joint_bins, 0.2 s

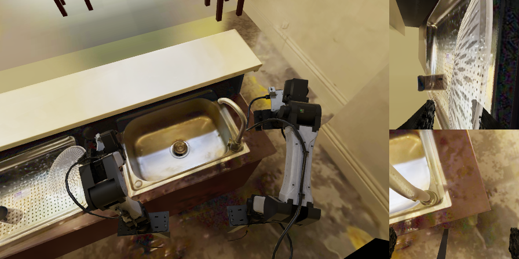R joints -14 76 98 -83 -6 -13, 273 -278 308, 48 -1 -88, 0 -100 1, 94. L joints 19 95 37 13 -64 38, 257 482 99, -1 95 -32, 16 -31 -94, 33. Camera -113 10 963, 49 -2 -87, -8 -100 -2

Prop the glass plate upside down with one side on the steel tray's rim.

128 128 128 128 128 128 255 126 136 126 135 132 124 92
